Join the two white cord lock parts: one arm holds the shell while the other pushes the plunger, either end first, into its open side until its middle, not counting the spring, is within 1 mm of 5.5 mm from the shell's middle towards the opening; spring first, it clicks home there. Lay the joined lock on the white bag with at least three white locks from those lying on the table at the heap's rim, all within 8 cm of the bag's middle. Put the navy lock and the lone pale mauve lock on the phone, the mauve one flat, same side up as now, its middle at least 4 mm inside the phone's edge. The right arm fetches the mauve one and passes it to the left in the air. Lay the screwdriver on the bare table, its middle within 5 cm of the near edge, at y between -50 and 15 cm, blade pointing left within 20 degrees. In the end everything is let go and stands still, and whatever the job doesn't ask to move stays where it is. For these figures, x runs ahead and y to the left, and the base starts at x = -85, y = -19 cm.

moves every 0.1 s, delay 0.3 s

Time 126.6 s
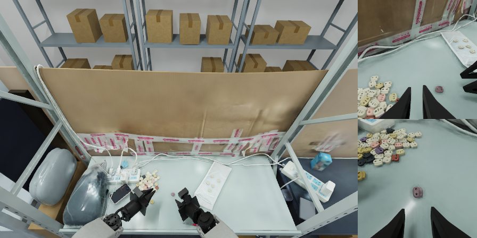C545 R499722338447553566578501562029e577649215 L471703340565522573574502433013e396627222 E500547

R494499505
R494499505
R495498504
R496497502
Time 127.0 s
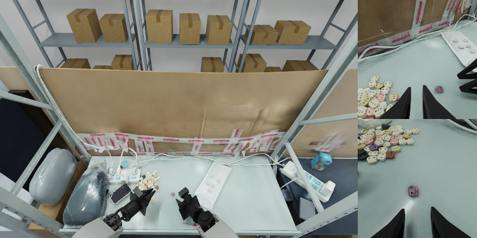C545 R499724339447554566578501562029e576649216 L471703340565522573574502433013e396627222 E500547

R497496501
R497497501
R497497501
R497497501
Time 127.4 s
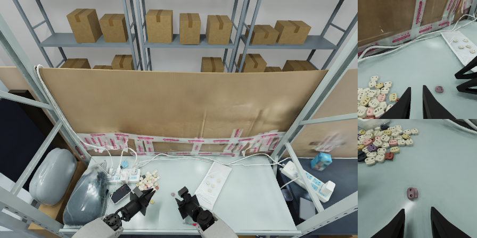C545 R499724340447553566579500562029e575649217 L471703340565522573574502433013e396627222 E500547

R497497501
R499497501
R499498501
hold
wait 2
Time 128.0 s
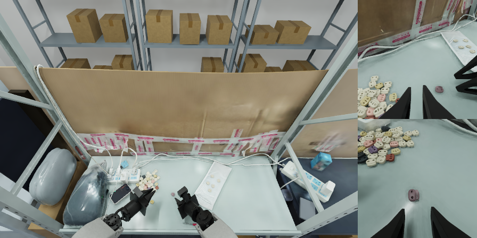C545 R498723340447553567579500562029e574649218 L471703340565522573574502433013e396627222 E500547

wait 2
R495502504
R490505508500499500500
R491503508
R490500509500498500500
R492502507
R491503507
R494501505500499500500
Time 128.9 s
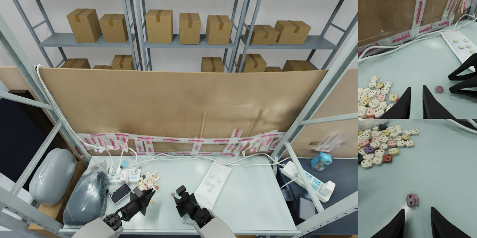C545 R496725343447553566578500562029e571649221 L471703340565522573574502433013e396627222 E500547

R495502502
R498505501
R499506501
R499505500
